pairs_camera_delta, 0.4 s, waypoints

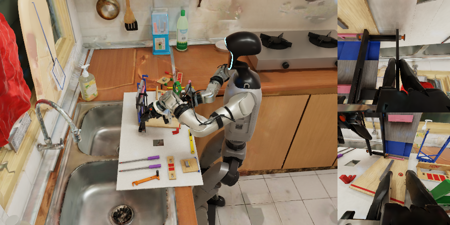R 31 -34 1395, -97 26 3, -15 -63 76, 28. L -111 28 1249, -70 50 51, -10 63 -77, 6. Camera 919, 0 -77 -64

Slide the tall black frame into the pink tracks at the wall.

R: grip=+1 | L: position x=-3 y=+0 z=+5 rotation rx=+0.1 ry=+0.3 rz=+0.0 grip=-6
